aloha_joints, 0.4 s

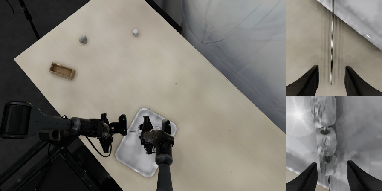R joints 44 126 -79 36 44 54, 256 56 30, -14 40 -91, -60 -76 -25, 38. L joints -45 86 -29 0 30 -6, 146 151 39, 9 -7 -99, -61 -79 0, 33. Camera 221 10 1023, 15 17 -97, 73 -68 0
[-0.793, 1.499, -0.498, 0.009, 0.526, -0.113, 0.33, 0.771, 2.204, -1.384, 0.622, 0.762, 0.943, 0.38]

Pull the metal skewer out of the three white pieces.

[-0.784, 1.526, -0.475, 0.009, 0.466, -0.101, 0.32, 0.777, 2.216, -1.379, 0.637, 0.722, 0.915, 0.37]
